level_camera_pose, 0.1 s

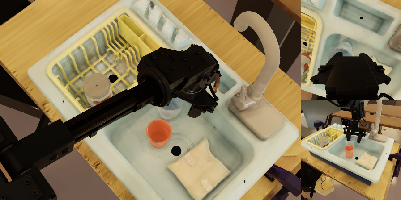R 50 643 254, -7 100 5, 90 8 -43, 34. Camera 733, 0 93 37, 100 0 0
R513661313493600505590508457034

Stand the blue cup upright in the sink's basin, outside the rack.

R513660313494600505590508457051
